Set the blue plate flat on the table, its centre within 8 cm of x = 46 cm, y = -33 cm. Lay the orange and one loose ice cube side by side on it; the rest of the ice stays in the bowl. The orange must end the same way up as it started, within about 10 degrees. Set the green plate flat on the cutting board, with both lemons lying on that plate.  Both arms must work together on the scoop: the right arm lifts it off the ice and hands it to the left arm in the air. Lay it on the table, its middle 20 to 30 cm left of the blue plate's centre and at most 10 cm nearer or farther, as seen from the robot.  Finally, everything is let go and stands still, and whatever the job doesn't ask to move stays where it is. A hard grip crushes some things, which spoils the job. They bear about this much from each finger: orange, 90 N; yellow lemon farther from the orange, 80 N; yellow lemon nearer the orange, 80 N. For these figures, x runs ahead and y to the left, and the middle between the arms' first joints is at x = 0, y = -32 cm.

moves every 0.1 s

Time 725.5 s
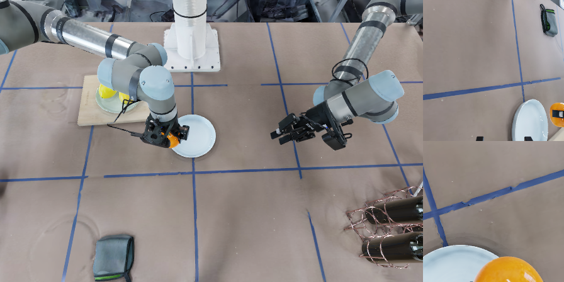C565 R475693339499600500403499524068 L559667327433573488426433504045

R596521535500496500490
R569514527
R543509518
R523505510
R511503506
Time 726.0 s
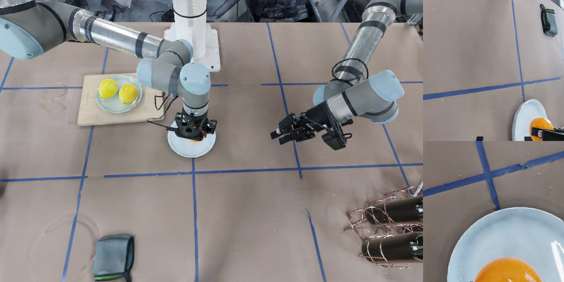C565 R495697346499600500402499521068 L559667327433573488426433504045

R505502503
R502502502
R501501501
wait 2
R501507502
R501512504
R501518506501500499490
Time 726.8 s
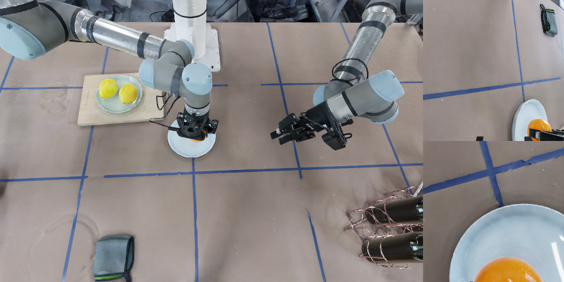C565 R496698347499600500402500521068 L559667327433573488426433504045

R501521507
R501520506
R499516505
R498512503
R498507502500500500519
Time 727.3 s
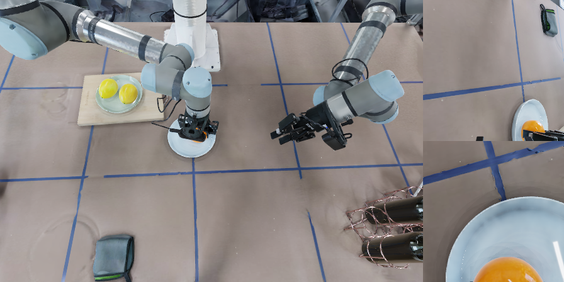C565 R497703348501600500402500521068 L559667327433573488426433504045

R498505501500500500519
R498503501500500500519
R498503501500500500519
R498502501500500501518
R498502501
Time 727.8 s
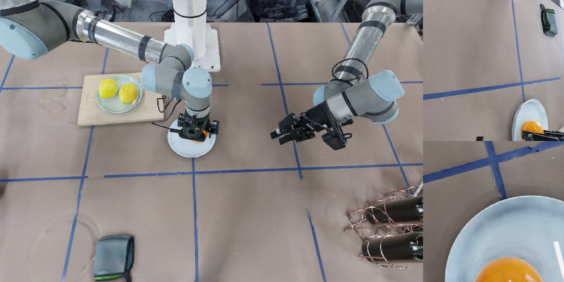C565 R497703348501600500402501520087 L559667327433573488426433504045

R498502500
R498502500
hold
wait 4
R497479500
R495457499
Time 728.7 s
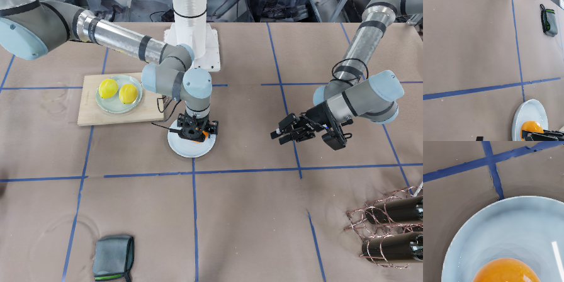C565 R496703348500600500402500520087 L559667327433573488426433504045

R479444495498503498489
R461439490495506496489
R445442486493508495479
R435445484492510494479
R429448483491510494476
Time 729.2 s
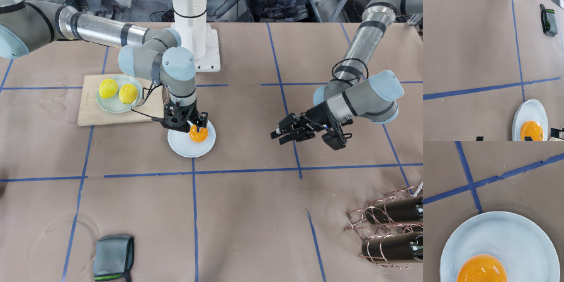C565 R485686346503600495403504526073 L559667327433573488426433504045

R444461486493508496479
R442462486493508496486
R440461486492509495479
R434458484492510495486
R429454483491510494479
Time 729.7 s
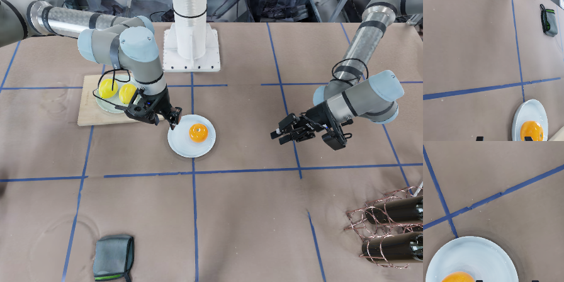C565 R467674342507599487406511533052 L559667327433573488426433504045

R427452482491510494479
R425451482490510494476
R443462486492508495479
R442461487492508495486
R459472490495506496489
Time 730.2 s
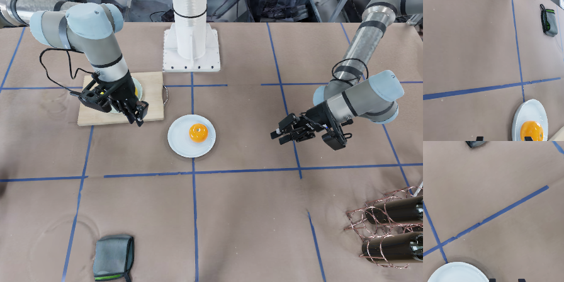C565 R448661337511597478411520540026 L559667327433573488426433504045

R471480493496504497500
R483488496498503498500
R491493498
R495496499
R497497499
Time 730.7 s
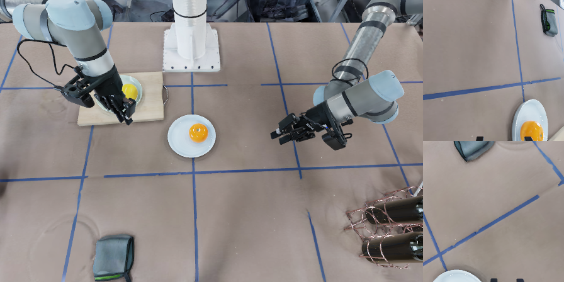C565 R442658336512596475412522542024 L559667327433573488426433504045

R498498499
R498499499
hold
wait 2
R498501497
R489506487499501500500
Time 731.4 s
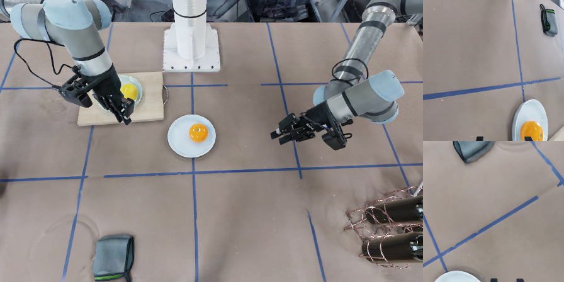C565 R441657335513596475413523543024 L559667327433573488426433504045

R474512472
R453520455498503500500
R430526439497504499500
R405531426496505498500
R419525440497504499500
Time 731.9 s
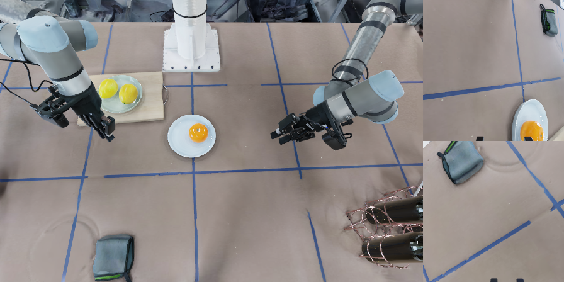C565 R426663321513595472414525545024 L559667327433573488426433504045

R400526436496505498500
R379526436496506498500
R399521450496505498500
R375521450495505498500
R405515466497504498500
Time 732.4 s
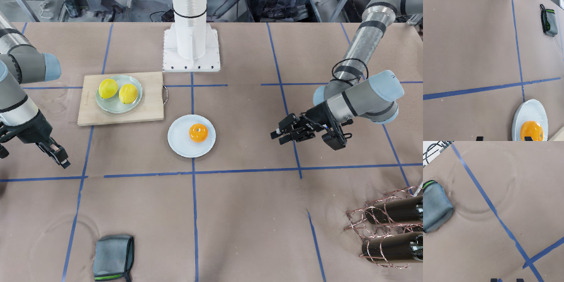C565 R395670304513594467417529549024 L559667327433573488426433504045

R380515467496505498500
R357515472495505497500
R380512480496504498500
R362511488495505497500
R398508495496503498500
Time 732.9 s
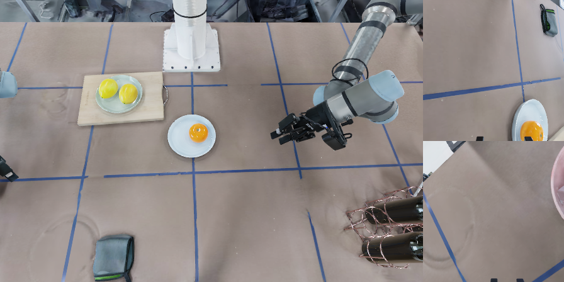C565 R358674295514592462421533551024 L559667327433573488426433504045

R383507503496504497500
R374506512495504497500
R398505512496503498500
R394505519496504498500
R401504524496503498500
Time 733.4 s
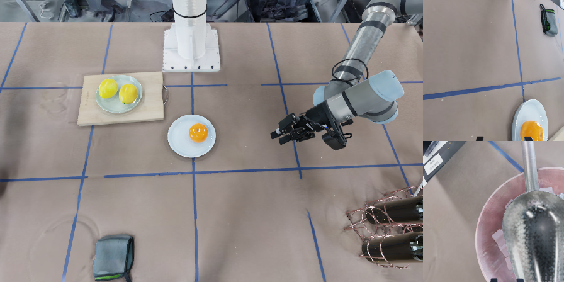C565 R325675298515589458424538553024 L559667327433573488426433504045

R409504527497503498500
R427503524497502498500
R451503518
R471502511
R485502506
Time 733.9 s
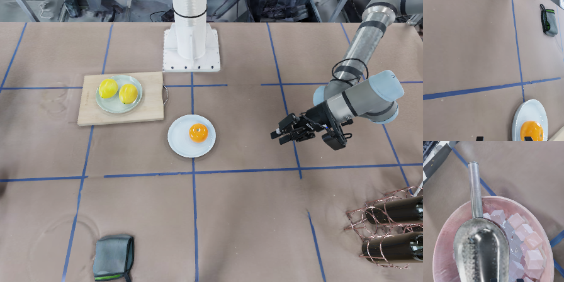C565 R305676304516588455426541553024 L559667327433573488426433504045

R493501503
R496501501
R498501501
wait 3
R501506497
R502512494501501501500
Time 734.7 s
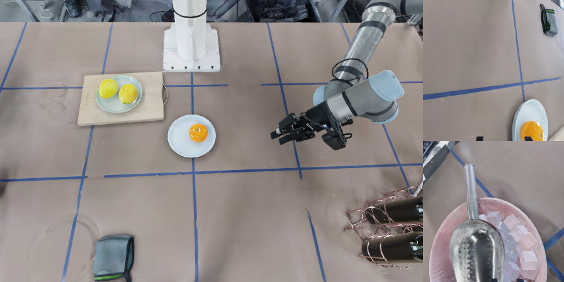C565 R304676304516588455426541553024 L559667327433573488426433504045

R503517492
R505520490500502501500
R505520490
R505520489
R505521489500502500500
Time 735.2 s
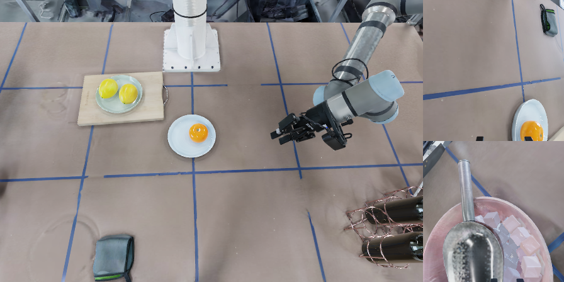C565 R304682302514588455426540554024 L559667327433573488426433504045

R506521489
R506522489
R506521489
R505515492
R504510494
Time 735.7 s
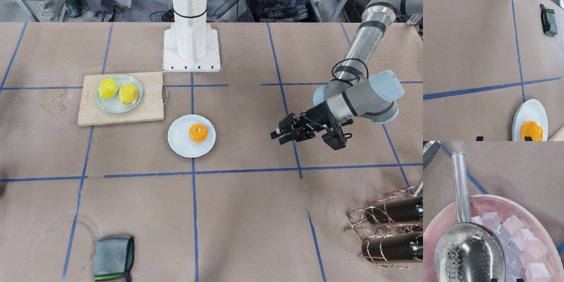C565 R306688299514588454427540555024 L559667327433573488426433504045

R503506496500501500476
R502503498500501500476
R502502499500501500476
R501501499
R501501499500500500486
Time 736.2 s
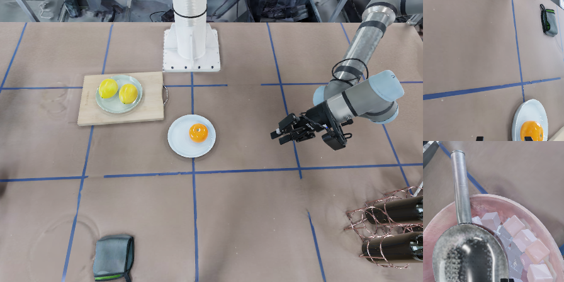C565 R306688298513588454428540556003 L559667327433573488426433504045

hold
hold
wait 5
R501481500
R501461500
R503442500
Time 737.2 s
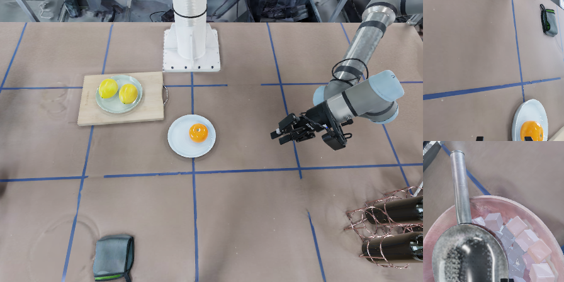C565 R306685298514588454427540556003 L559667327433573488426433504045

R503430501
R516430505501498500497
R529433508501496500497
R543440512501493500497
R554446514501492500497
